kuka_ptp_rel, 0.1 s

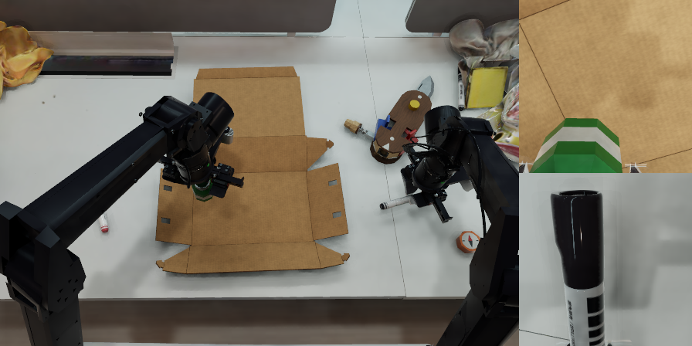R joints -5 110 82 -60 -1 68, 362 -334 44, 0 1 -100, -96 -29 0, 14. L joints -32 113 101 -71 -4 -14, 349 100 110, 9 -2 -100, -30 -95 -1, 40. Camera -2 -2 848, 46 -1 -89, 1 -100 1

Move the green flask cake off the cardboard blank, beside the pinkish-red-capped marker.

R: PTP_REL {A1 0.24, A2 0.24, A3 0.32, A4 -0.07, A5 -0.03, A6 2.08}
R: GRIP(0.0)
L: PTP_REL {A1 1.06, A2 -0.85, A3 -1.47, A4 0.69, A5 -0.01, A6 0.86}
L: GRIP(25.3)
